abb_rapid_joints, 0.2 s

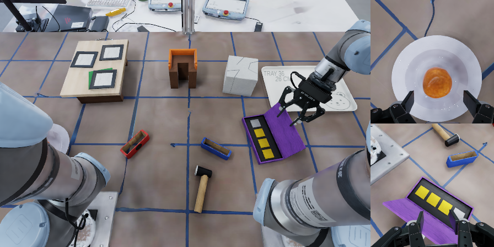R joints 64 -91 119 -92 -78 -166, 358 -343 138, -31 37 -88, 68 73 6, 46. L joints -32 -75 -139 -56 90 13, 279 573 104, 0 0 -100, 71 -70 0, 82. Camera 4 -2 725, 49 2 -87, 2 -100 -1
T_ROB_R: MoveAbsJ [63.9,-91.4,119.2,-91.6,-78.2,-166.1], vmax, fine, tool0;
T_ROB_R: g_MoveTo 46.1;
T_ROB_L: MoveAbsJ [-31.7,-75.2,-139.1,-56.3,90.0,13.1], vmax, fine, tool0;
T_ROB_L: g_MoveTo 81.6;

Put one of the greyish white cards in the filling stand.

T_ROB_R: MoveAbsJ [67.6,-94.4,120.9,-95.6,-80.4,-166.0], vmax, fine, tool0;
T_ROB_R: g_MoveTo 46.0;
